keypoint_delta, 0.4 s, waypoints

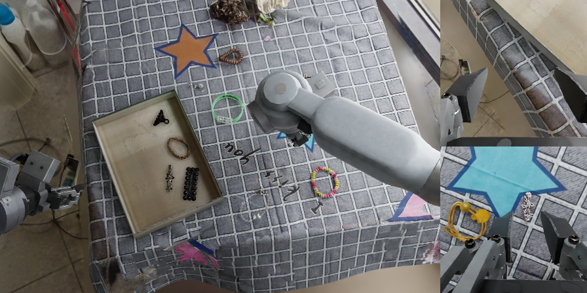R 170 932 380, 21 96 16, 52 3 -85, 29. L -307 851 251, 20 85 49, 92 0 -38, 69. Camera 972, 0 93 36, 100 0 0

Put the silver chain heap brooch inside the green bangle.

R508532503497500502503500494 L499500500505500499497500502
